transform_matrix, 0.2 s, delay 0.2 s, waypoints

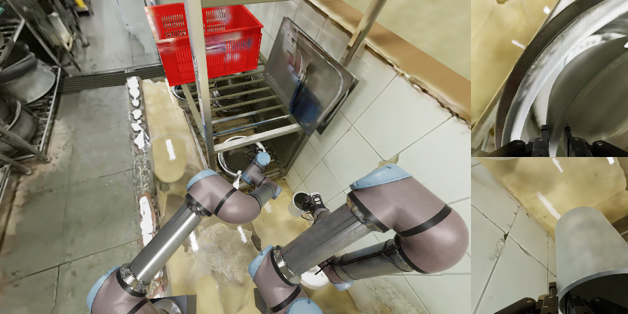R 417 -484 465, 57 -20 -79, 35 94 1, 8. L 755 -251 304, 38 -5 -92, 61 76 21, 19. Camera 133 -9 1432, 53 -8 -85, -8 -100 4
right matrix: -0.741 0.352 0.572 0.417 0.288 0.936 -0.202 -0.484 -0.607 0.015 -0.795 0.465; gripper: 0.008
left matrix: -0.695 0.609 0.383 0.755 0.642 0.765 -0.050 -0.251 -0.323 0.211 -0.922 0.304; gripper: 0.019

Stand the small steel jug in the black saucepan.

right matrix: -0.741 0.357 0.568 0.416 0.296 0.934 -0.202 -0.483 -0.603 0.018 -0.798 0.466; gripper: 0.000
left matrix: -0.691 0.607 0.393 0.741 0.642 0.765 -0.052 -0.249 -0.332 0.217 -0.918 0.338; gripper: 0.059
